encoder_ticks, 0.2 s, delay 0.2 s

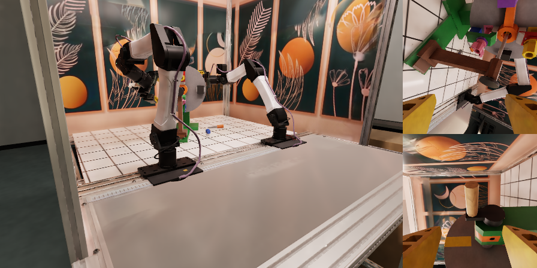R joints -1 128 106 22 -75 91, 556 -166 290, 31 95 -1, -2 -1 -100, 69. L joints 8 76 68 -60 58 -28, 281 199 252, 30 -81 -50, 21 -45 87, 78. Camera -667 608 328, 80 -54 -26, -55 -83 0
2039,3503,3249,2297,1198,3078,69,2135,2909,2819,1365,2705,1727,78

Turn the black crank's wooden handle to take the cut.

2037,3534,3287,2312,1213,3092,70,2136,2896,2810,1396,2705,1732,79
